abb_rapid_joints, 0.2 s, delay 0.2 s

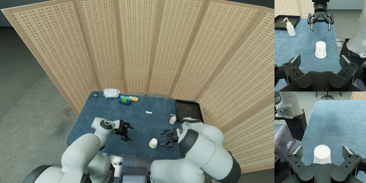R joints -2 -7 -34 -162 43 107 157, 255 -234 152, -2 87 -49, 100 2 0, 85. L joints 2 -35 -17 -175 -86 113 91, 254 10 222, 2 -86 -50, -100 -2 0, 85. Camera -104 -22 1148, 66 2 -75, 7 -100 3
T_ROB_R: MoveAbsJ [-2.1,-7.2,-34.2,-162.1,42.8,106.5,157.4], vmax, fine, tool0;
T_ROB_R: g_MoveTo 84.9;
T_ROB_L: MoveAbsJ [1.8,-35.5,-17.4,-175.3,-86.1,113.2,90.6], vmax, fine, tool0;
T_ROB_L: g_MoveTo 84.7;

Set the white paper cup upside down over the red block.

T_ROB_R: MoveAbsJ [-2.0,-8.0,-34.4,-162.4,42.7,106.7,157.7], vmax, fine, tool0;
T_ROB_R: g_MoveTo 84.6;
T_ROB_L: g_MoveTo 84.5;
